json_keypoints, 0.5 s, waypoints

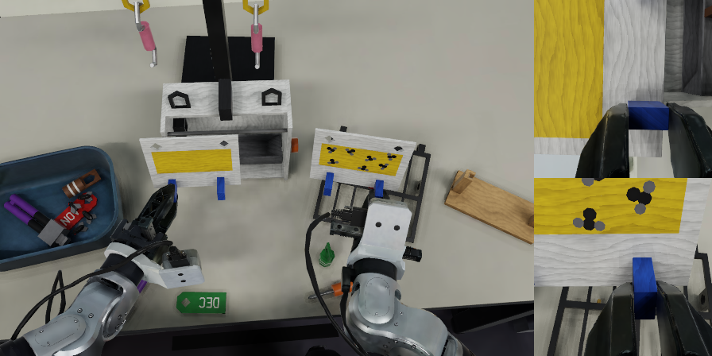R 291 -157 124, 92 -24 -30, -24 -97 4, 10. L 315 118 112, 88 -43 -19, -21 2 -98, 18. Camera 64 3 709, 41 -2 -91, -6 -100 0
{"right": {"points": [180.7, -127.8, 160.5, 294.9, -142.5, 123.4, 287.6, -171.5, 124.6]}, "left": {"points": [209.4, 169.2, 135.1, 311.4, 118.1, 93.3, 319.1, 117.3, 130.2]}}

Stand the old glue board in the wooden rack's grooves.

{"right": {"points": [176.7, -187.7, 157.3, 289.0, -218.1, 126.4, 282.3, -237.0, 127.0]}, "left": {"points": [216.7, 127.6, 116.3, 315.6, 75.2, 71.9, 321.9, 74.8, 90.8]}}
